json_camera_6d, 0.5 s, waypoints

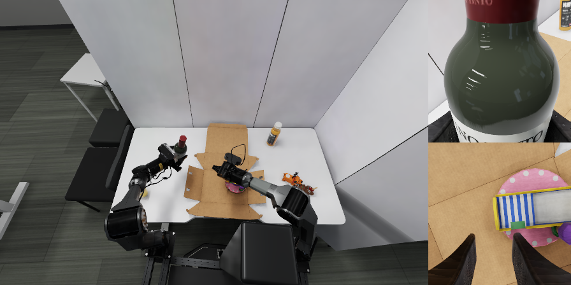R 64 158 950, 6 22 97, 90 41 -14, 31. L -162 46 918, 58 -38 72, 69 70 -19, 60. Camera 1022, -1 -55 -84
{"right": {"position": [0.064, 0.158, 0.950], "rotation": [0.431, -0.885, 0.174, 0.901, 0.410, -0.145], "gripper": 0.031}, "left": {"position": [-0.162, 0.046, 0.918], "rotation": [0.438, -0.605, -0.665, 0.687, 0.702, -0.185], "gripper": 0.060}}

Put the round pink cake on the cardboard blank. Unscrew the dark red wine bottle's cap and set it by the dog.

{"right": {"position": [0.055, 0.132, 0.861], "rotation": [0.545, -0.788, 0.285, 0.814, 0.580, 0.047], "gripper": 0.044}, "left": {"position": [-0.162, 0.046, 0.918], "rotation": [0.439, -0.605, -0.664, 0.686, 0.703, -0.187], "gripper": 0.020}}
